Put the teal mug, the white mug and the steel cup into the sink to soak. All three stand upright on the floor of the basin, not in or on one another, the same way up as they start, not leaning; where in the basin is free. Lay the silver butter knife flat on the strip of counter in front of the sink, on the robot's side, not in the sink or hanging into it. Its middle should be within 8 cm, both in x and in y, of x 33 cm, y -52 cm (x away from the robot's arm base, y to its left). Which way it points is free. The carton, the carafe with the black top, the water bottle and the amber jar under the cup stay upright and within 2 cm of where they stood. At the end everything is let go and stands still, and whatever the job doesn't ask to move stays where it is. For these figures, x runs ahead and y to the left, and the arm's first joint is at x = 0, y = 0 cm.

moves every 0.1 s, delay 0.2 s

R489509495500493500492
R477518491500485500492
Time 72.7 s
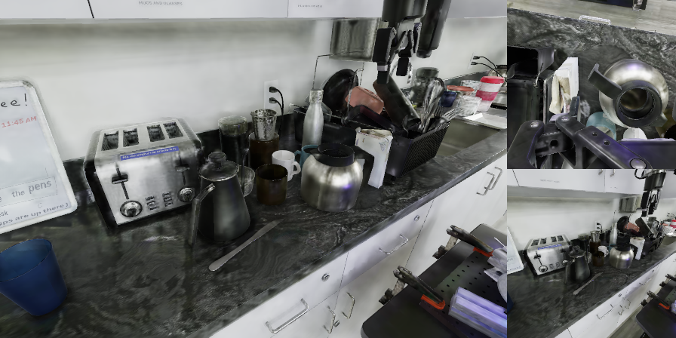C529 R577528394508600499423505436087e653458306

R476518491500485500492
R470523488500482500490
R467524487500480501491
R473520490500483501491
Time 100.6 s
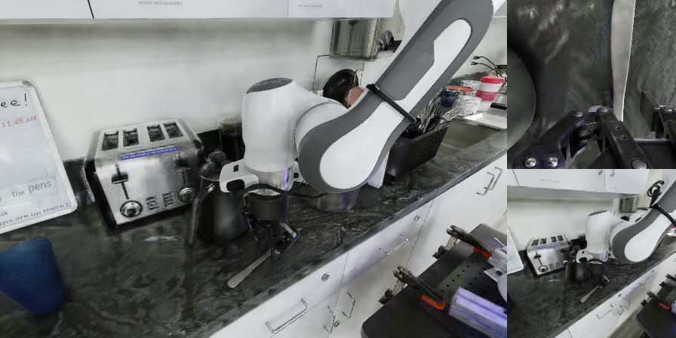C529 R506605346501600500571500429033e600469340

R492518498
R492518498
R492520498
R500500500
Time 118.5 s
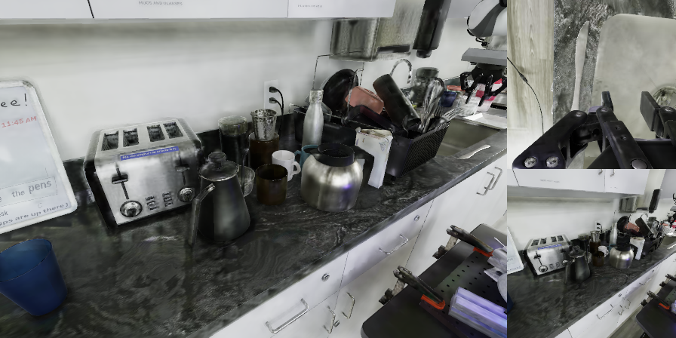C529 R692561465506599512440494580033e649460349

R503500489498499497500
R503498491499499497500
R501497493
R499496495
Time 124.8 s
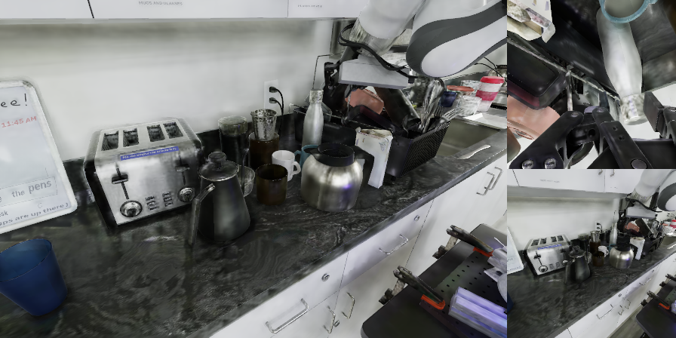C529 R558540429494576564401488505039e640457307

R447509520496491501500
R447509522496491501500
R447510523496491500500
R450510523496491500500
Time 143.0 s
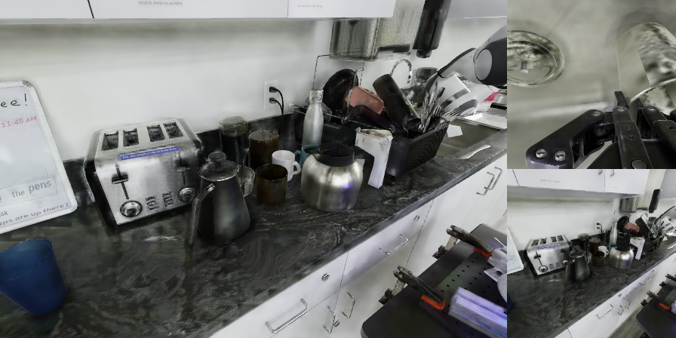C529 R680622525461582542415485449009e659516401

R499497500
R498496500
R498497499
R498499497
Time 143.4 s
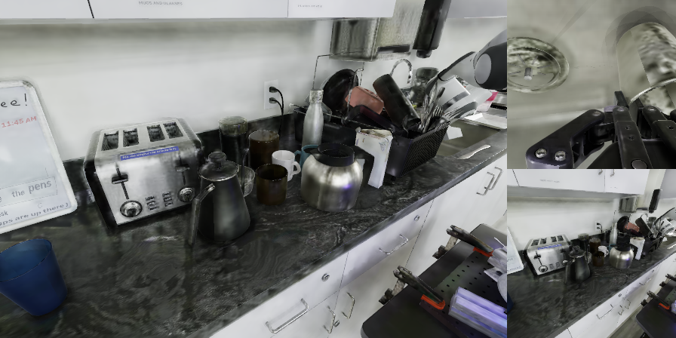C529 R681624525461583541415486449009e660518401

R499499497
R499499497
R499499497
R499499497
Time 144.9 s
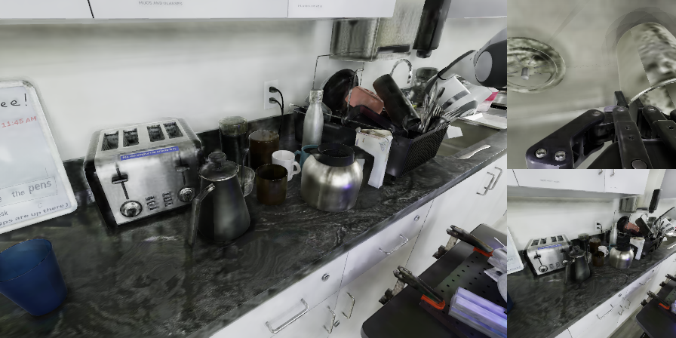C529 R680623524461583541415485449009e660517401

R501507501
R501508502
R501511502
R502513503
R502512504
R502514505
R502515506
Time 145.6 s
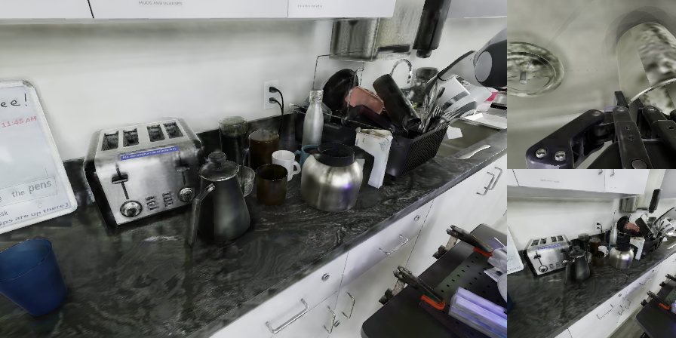C529 R680624523461583540415484450009e660517401

R502514506
R502514507
R502515508503500499491
R501513509503500499491
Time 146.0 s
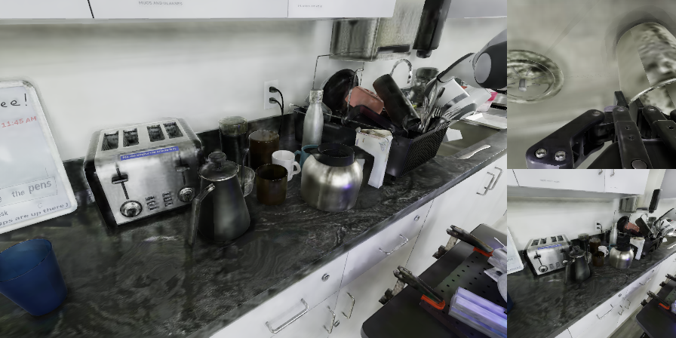C529 R680626523461583539415484450009e660518401

R501515509503500499491
R501518508
R501518508
R501521507
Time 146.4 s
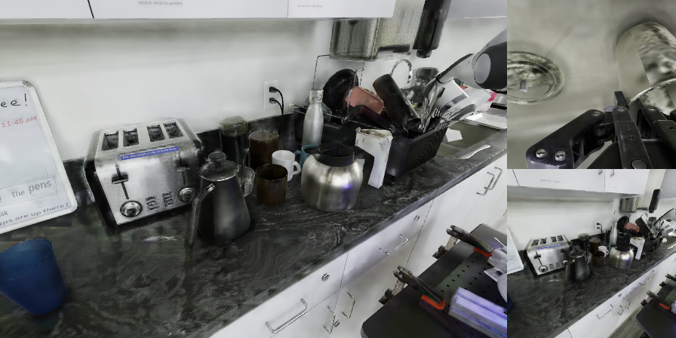C529 R680627523462583540415485450009e660518401

R500500500500500500491
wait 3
R500500500500500500524
R500500500500500500524
R500500500500500500524
R500501500500500500516
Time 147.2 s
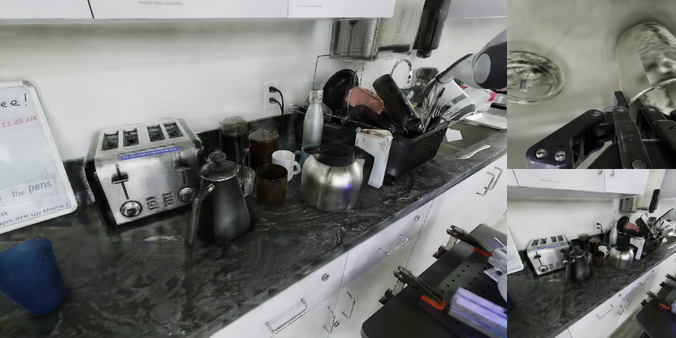C529 R680627523462584540415485450013e660518401

hold
hold
hold
hold
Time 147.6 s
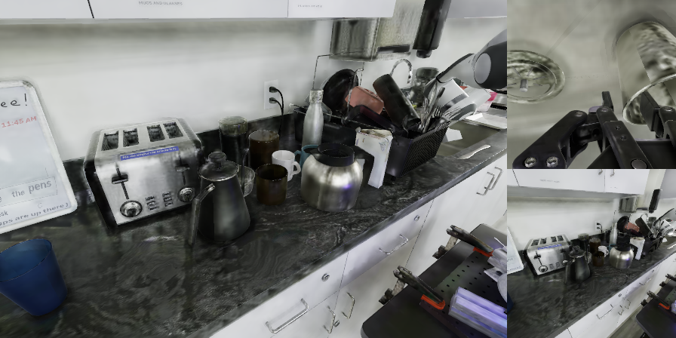C529 R680626523462584540415485450033e660517401

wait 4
R505487494
R511474488
R515458481
R518445474
R511436466498500499500
R503431460496499499500
R494430457495499498500
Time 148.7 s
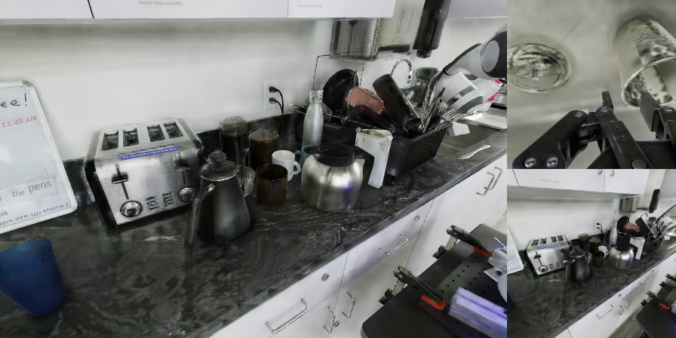C529 R684617520464584540414486451033e660509398

R487431456494500498500
R483433456494501497500
R481435456494502497500
R486455466495502498500
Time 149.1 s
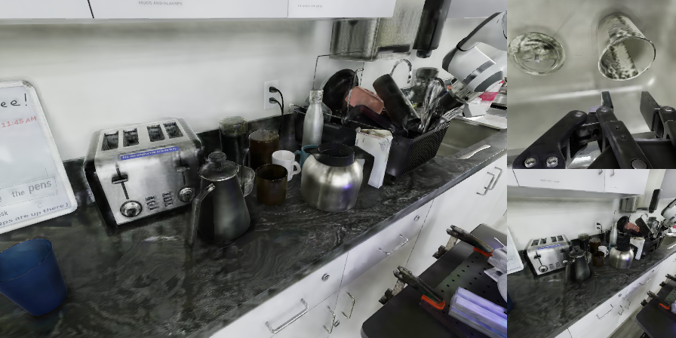C529 R684596511466586537414487451033e657492390

R491474476497501500500
R498491486
R503502492
R504504497
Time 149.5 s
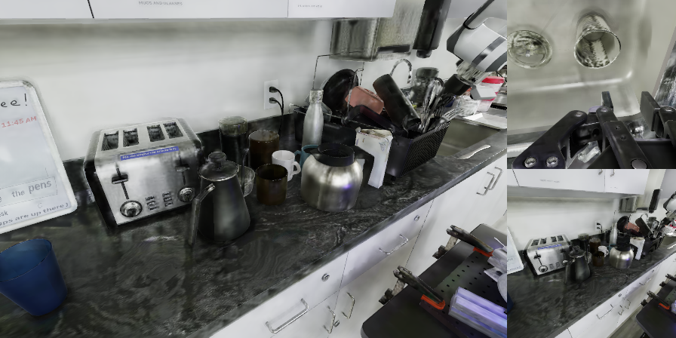C529 R679582503468588535413487452033e652479381

R503501499
R503499501
R502499502
R501499503
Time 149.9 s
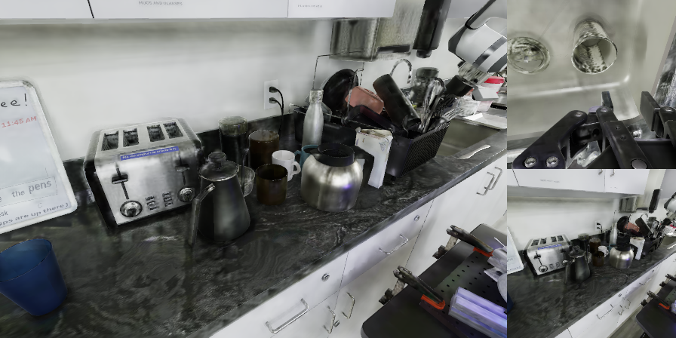C529 R680583501468589533413486453033e652479380

R500499504
R500499504
R500499504
R501501503
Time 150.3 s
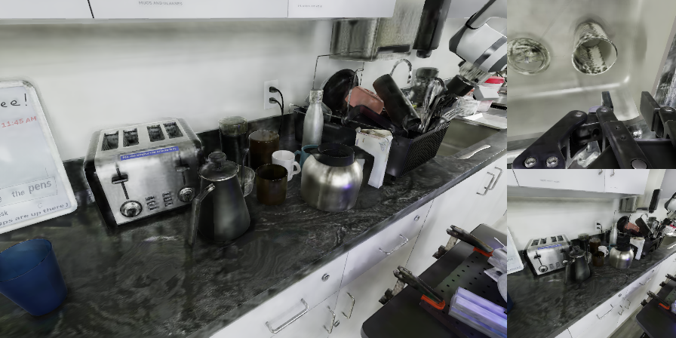C529 R680583501468589533413486453033e652479380

R501502502
R501502502
R500502501
hold
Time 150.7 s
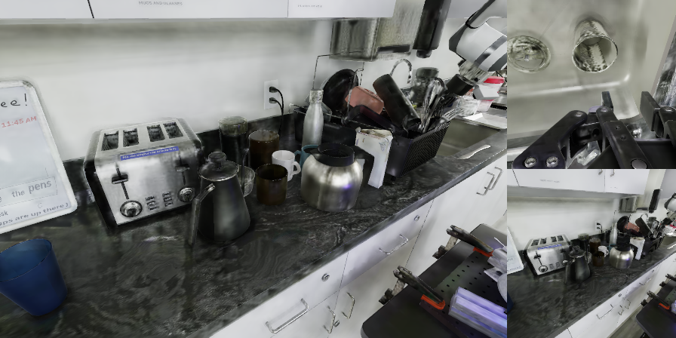C529 R680582501468589533413486452033e652479380

hold
hold
hold
hold
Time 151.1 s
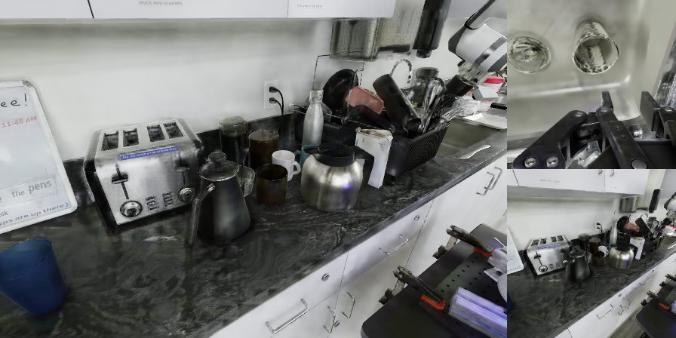C529 R680583501468589533413486452033e652479380

R494480492499501499500
R489461484499501498500
R483442476498501497500
R478430467497501497500
R476426458497501497500
R475429453496502498500
R475434450497502498500
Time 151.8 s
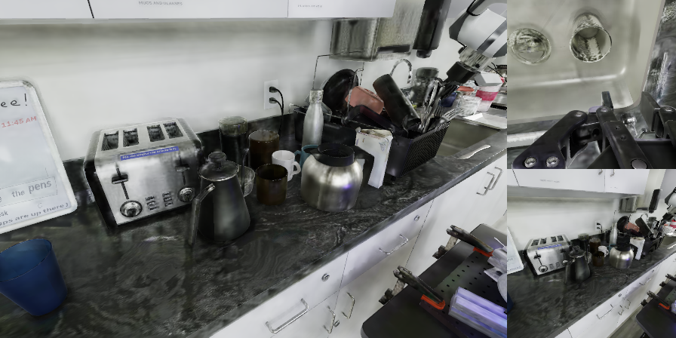C529 R677569500472590532412489453033e649473374

R474437450497502498500
R472441451498502498505
R469442452498503499505
R465446451498503499506
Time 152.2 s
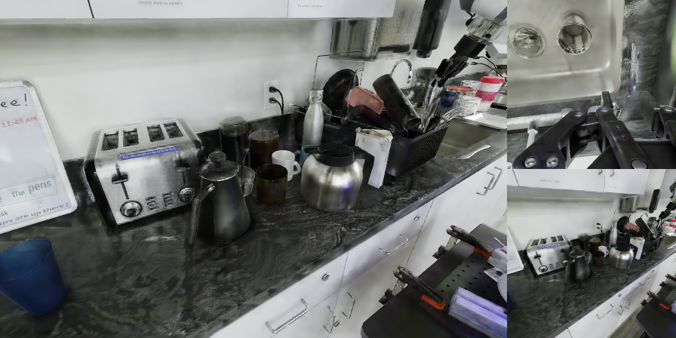C529 R671548490475592530411491455033e647464359

R461449450499503499500
R459459453
R457468455500502499500
R459476458
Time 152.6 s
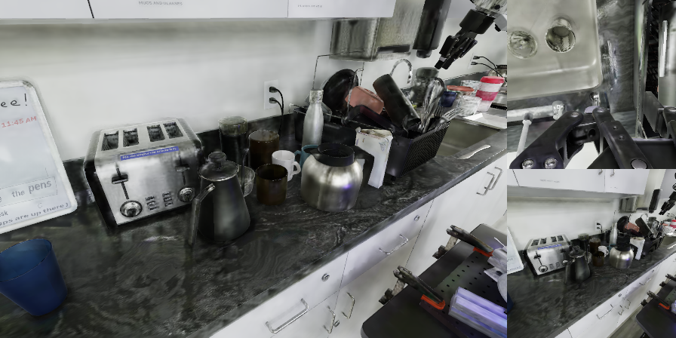C529 R662531480477593529410491458039e647458345

R459484460499502498500
R458488461499502497500
R458491462499502497500
R456494461
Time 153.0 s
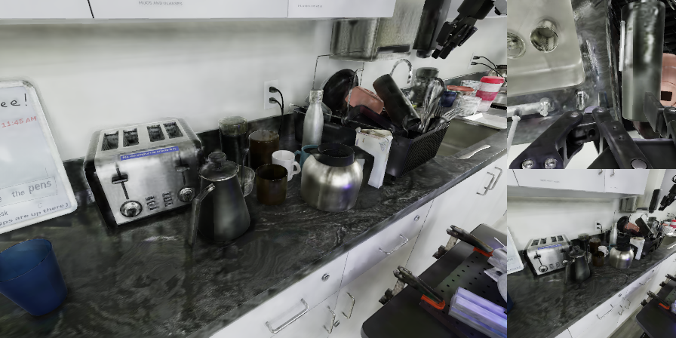C529 R651523472478593529409491460039e648456333

R456496461500501498500
R458498461500501497500
R458501462500502497500
R458503463500502497500
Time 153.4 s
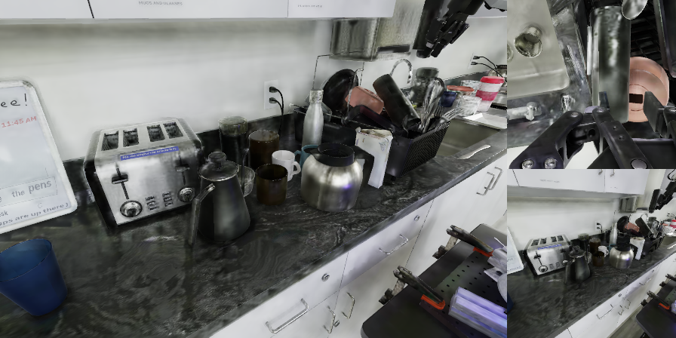C529 R638521464480594527408491461039e648455325

R459504465501502497500
R459505466502501497500
R459507467502502497500
R460507467502502497500
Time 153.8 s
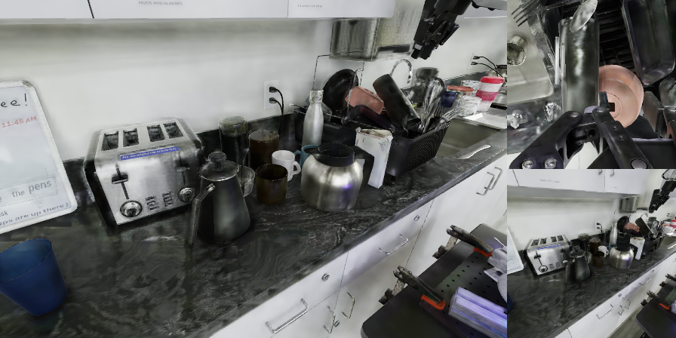C529 R625522456481595525408491463039e647455319

R461509468503502497500
R461510468504501497500
R463510469504501497500
R463512469504501497500
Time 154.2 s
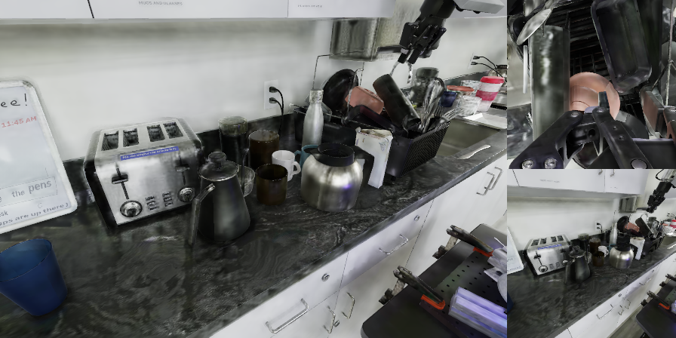C529 R612524449482595524407492464039e647456314

R463512469505502497500
R464513471505502498500
R463514471506502498500
R464516472506502498500
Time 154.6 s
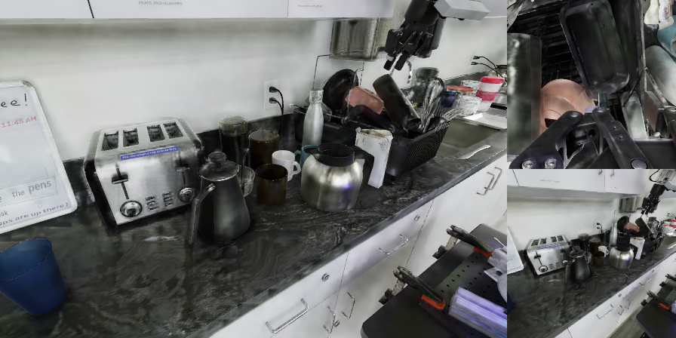C529 R599527442483595525407493465039e646456310

R465516474507502498500
R465517475507502498500
R465518477507501498500
R466519478507501498500
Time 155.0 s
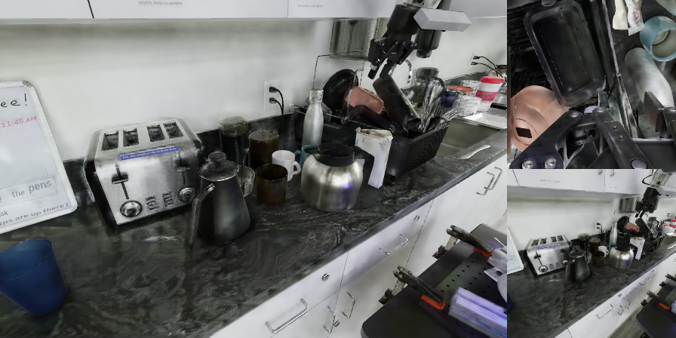C529 R586532436484595527406493466039e645457308

R466520481506502498500
R465521484506502498500
R465522487506502498500
R462525491505502498500
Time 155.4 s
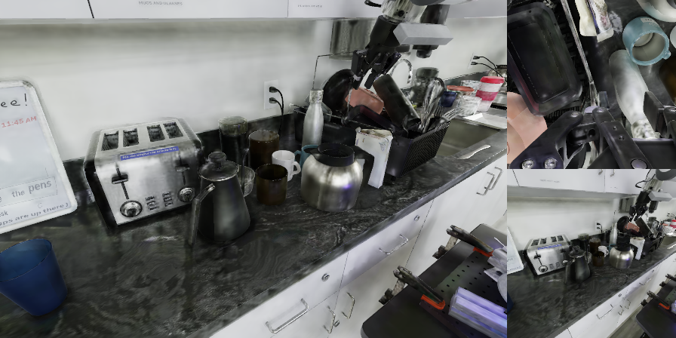C529 R574537431484594531406495467039e643457307

R460527494504502498500
R460528496503502498500
R459528499503503498500
R459527502503503498500
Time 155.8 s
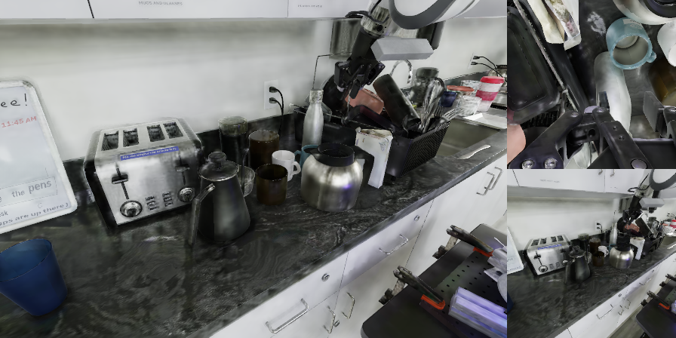C529 R563543427486593534405497469039e640456310

R458525504502503498500
R457525505501502499500
R455525505501502499500
R455525506501502499500
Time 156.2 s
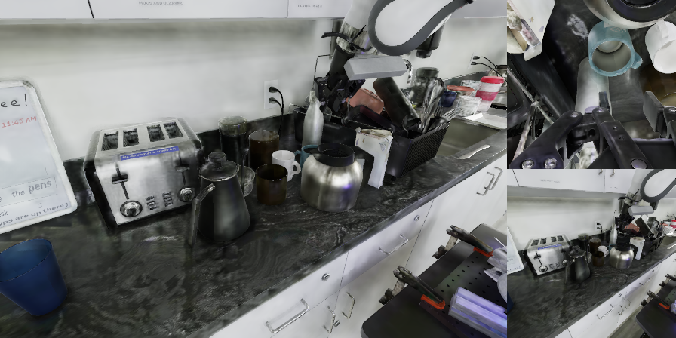C529 R551551425489593535404499472039e635456317

R454527505501503500500
R453528505500502500500
R454527504499502500500
R454529504499502500500
